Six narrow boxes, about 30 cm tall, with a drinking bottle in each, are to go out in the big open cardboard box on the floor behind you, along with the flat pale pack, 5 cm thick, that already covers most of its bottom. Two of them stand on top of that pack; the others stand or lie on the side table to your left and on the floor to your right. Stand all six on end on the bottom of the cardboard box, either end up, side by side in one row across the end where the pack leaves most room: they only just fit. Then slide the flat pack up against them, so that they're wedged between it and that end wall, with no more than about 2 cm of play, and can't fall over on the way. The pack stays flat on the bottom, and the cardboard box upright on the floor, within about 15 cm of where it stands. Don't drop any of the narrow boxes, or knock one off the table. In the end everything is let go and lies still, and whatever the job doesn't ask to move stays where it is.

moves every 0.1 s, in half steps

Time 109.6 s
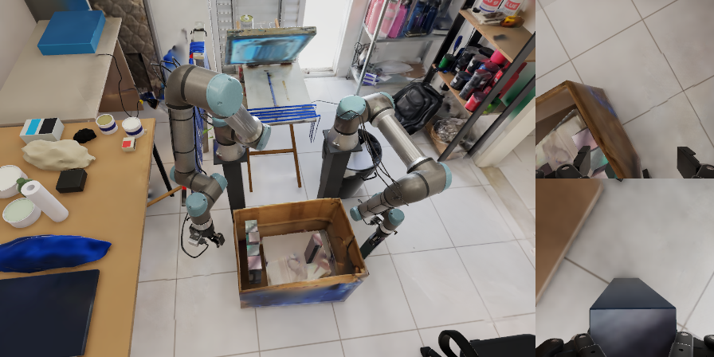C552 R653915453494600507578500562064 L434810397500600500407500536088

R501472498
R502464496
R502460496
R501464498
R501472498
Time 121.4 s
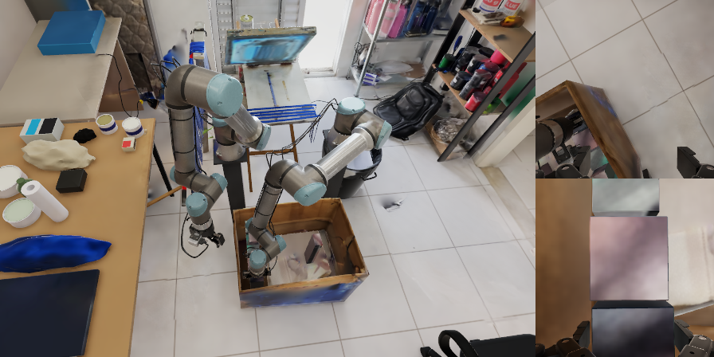C552 R482909396496600508599503513086 L434810397500600500407500536088

hold
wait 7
R501488498
R502476496
R502464496
R499462493
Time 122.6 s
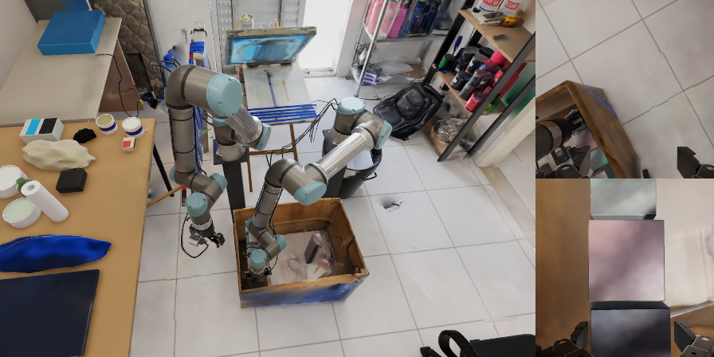C552 R483907396496600508599503513088 L434810397500600500407500536088

R501458492
R501456492
R502452490
R502458490
R507460488
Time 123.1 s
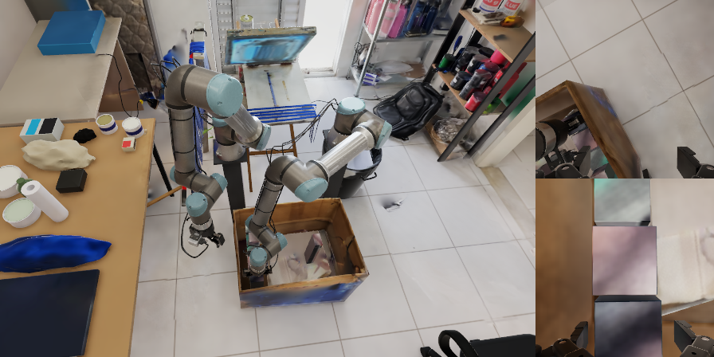C552 R483901396496600508599503513088 L434810397500600500407500536088

R512460486
R518460483
R517466485
R512474487
R506482490
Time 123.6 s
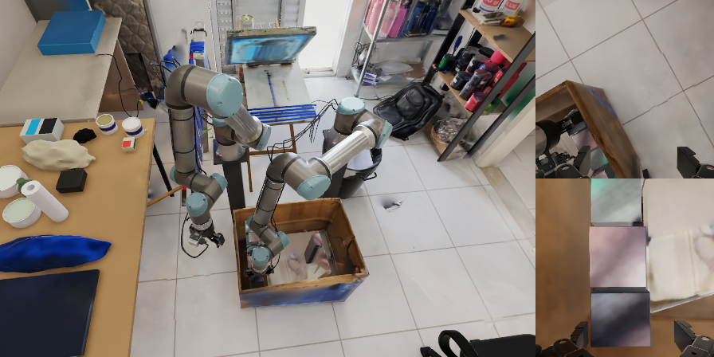C552 R486897394496600509599503513088 L434810397500600500407500536088

R503488493
R500492494
R500494496
R499498497
hold
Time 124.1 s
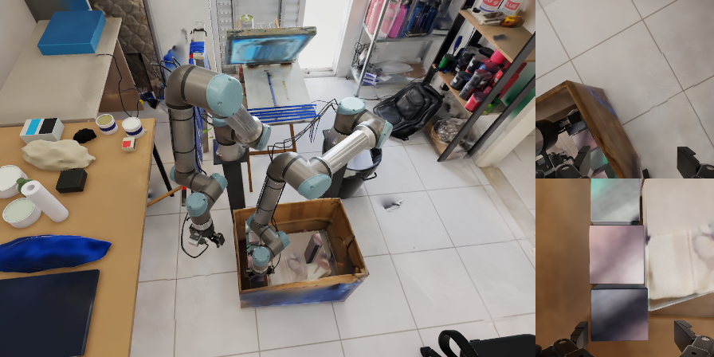C552 R486895393496600508599503513088 L434810397500600500407500536088

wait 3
R503502503
R514504508501492498500
R534506518502482496500
R558508528500470494500
R581506540501456492500
R602504551500444489500
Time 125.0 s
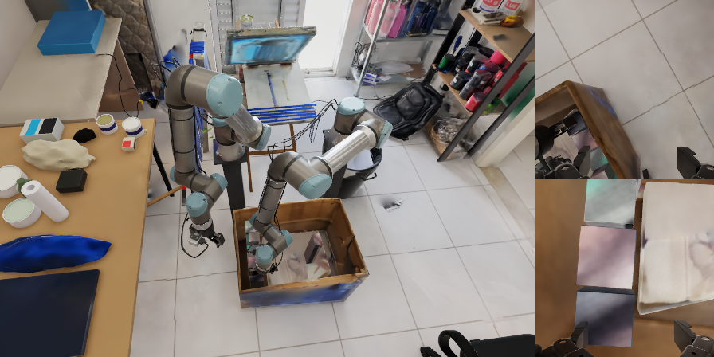C552 R492896396497600508597501523088 L434810397500600500407500536088

R624500562501432487500
R641496573500422485500
R656490583499414482500
R668482592499408482500
R677472601497404481500
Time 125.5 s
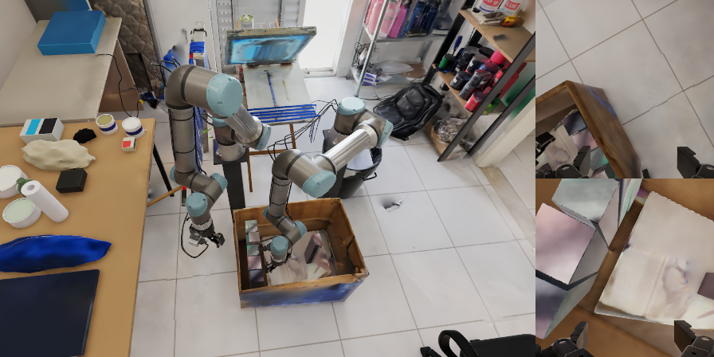C552 R513896407502600508580494560088 L434810397500600500407500536088

R681462607497400481500
R684452610495400481500
R681442613492400482500
R676434613492402482500
R667428609492404484500
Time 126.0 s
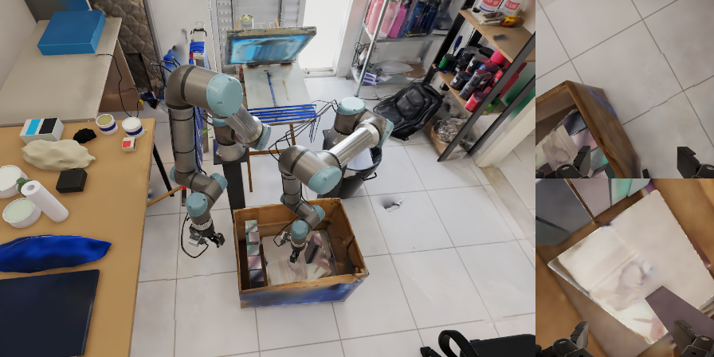C552 R540889423508599507539490592088 L434810397500600500407500536088

R656424605492410484500
R642424597491418485500
R626428588493426486500
R605434575492438488500
R585444561495450491500
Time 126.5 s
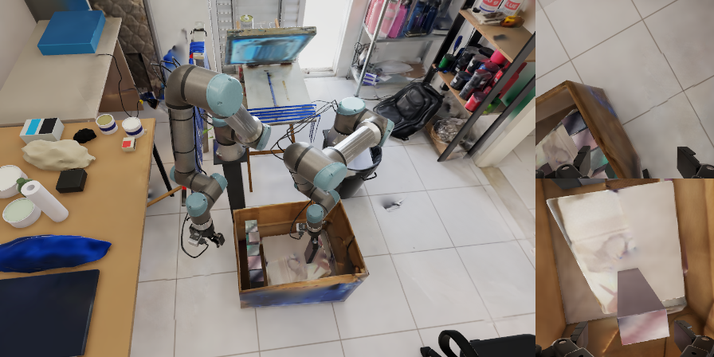C552 R560878437512599507498493600088 L434810397500600500407500536088

R562458545497464492500
R540472529498476495500
R524484516499486497500
R511490509499492497500
R507496505
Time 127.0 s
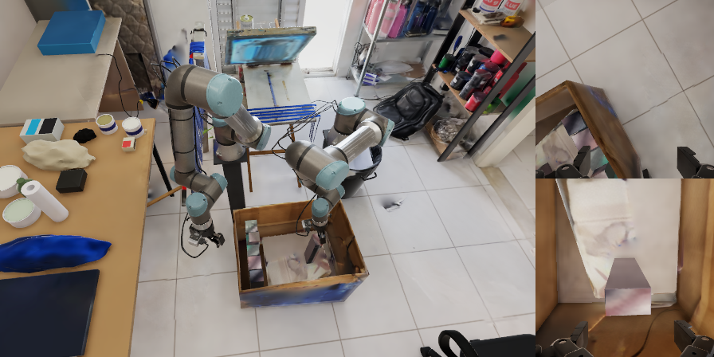C552 R566874442514599507485495599088 L434810397500600500407500536088

R503498503
hold
hold
hold
hold
